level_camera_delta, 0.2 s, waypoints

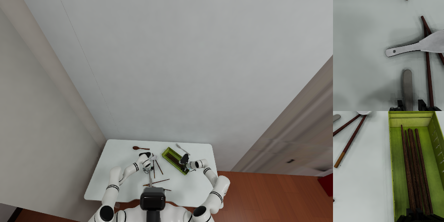R 143 1276 501, -32 91 26, 64 0 77, 8. L -165 1279 481, -2 98 18, 99 -1 15, 29. Camera 1306, 0 72 70, 100 0 0

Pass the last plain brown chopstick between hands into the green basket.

R501499501501500500513 L500509501500500500499
